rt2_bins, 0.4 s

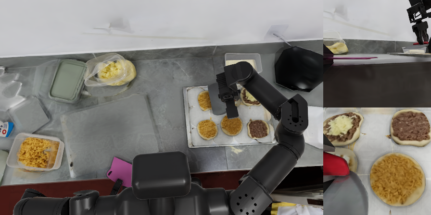R 446 -353 87, 3 -35 -93, -6 93 -36, 34. L 97 193 14, 89 -46 -4, -4 2 -100, 2. Camera 56 -6 1245, 30 -1 -95, -6 -100 -1

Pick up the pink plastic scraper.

0 122 207 121 145 129 125 254 128 128 123 127 123 128 198
